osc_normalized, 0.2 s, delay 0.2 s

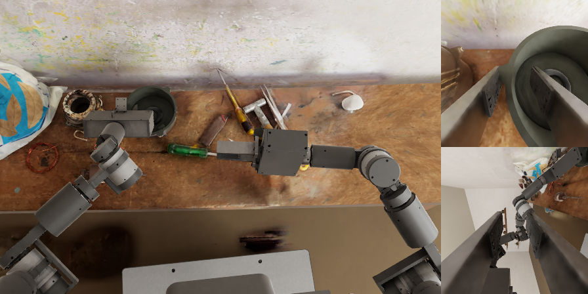R 381 -35 294, 16 99 0, -2 1 -100, 29. L 604 199 44, 64 -5 -77, -9 -100 -1, 35. Camera 76 0 1195, 33 -3 -94, -10 -100 0

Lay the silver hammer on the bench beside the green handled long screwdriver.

[0.000, 0.000, 0.000, 0.000, 0.000, 0.000, 0.35, -0.001, -0.006, 0.077, 0.000, 0.000, 0.000, 0.22]
